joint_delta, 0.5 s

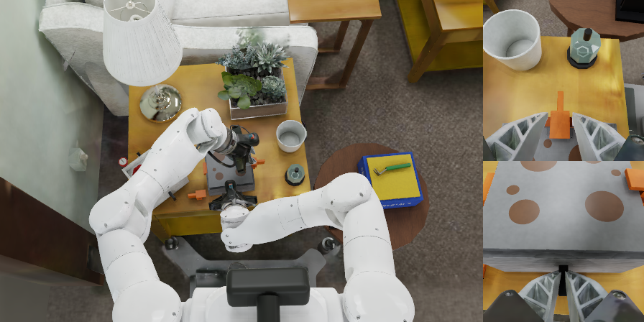R joints -27 -83 -28 -88 115 -16 -65, 393 57 40, 58 5 -82, 9 -100 0, 9. L joints 36 -64 -22 -65 -10 29 -58, 491 -10 121, 5 -48 -87, -100 -9 0, 25. Camera -11 26 1423, 35 0 -94, -4 -100 -1

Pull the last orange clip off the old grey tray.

R500500500500500500500491 L504477502535501482508501
